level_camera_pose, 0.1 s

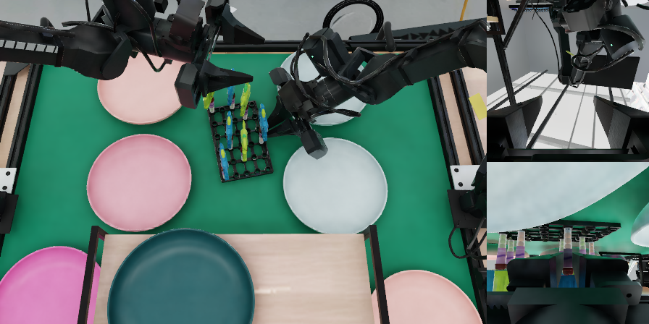R 47 702 363, -81 50 -30, 35 0 -94, 10. L 14 496 380, 96 0 -26, 26 0 96, 67. Camera 749, 0 92 39, 100 0 0
R512676341419550470535500406010 L504624345596500474526500596067

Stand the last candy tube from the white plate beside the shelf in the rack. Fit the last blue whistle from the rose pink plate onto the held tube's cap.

R511676341419550469535500406000 L504624345596500474526500596068
